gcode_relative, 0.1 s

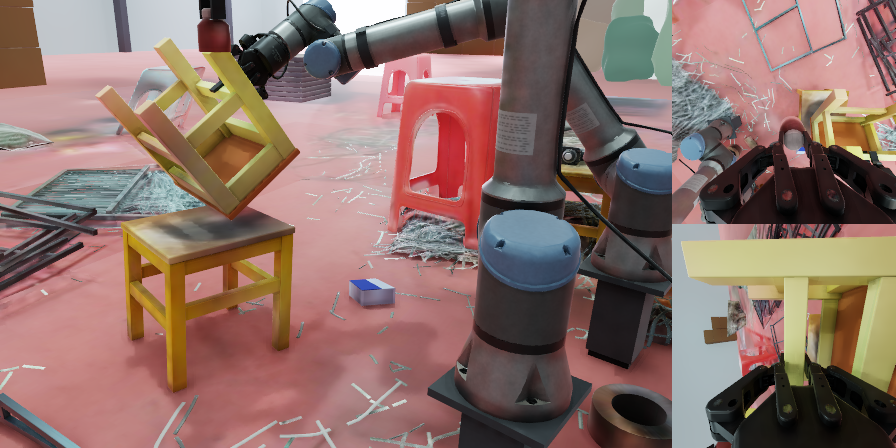R 723 190 527, 16 82 -54, -11 -53 -84, 30. L 475 376 684, 0 1 -100, 99 -17 0, 32. Camera -249 900 664, 63 -70 -34, -74 -67 1

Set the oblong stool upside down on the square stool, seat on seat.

T1 G91 G1 X-8.3 Y21.3 Z-2.4 A2.0 B0.1 C0.2 S0.3
T2 G91 G1 X0.0 Y0.0 Z0.0 A0.0 B0.0 C0.0 S0.3
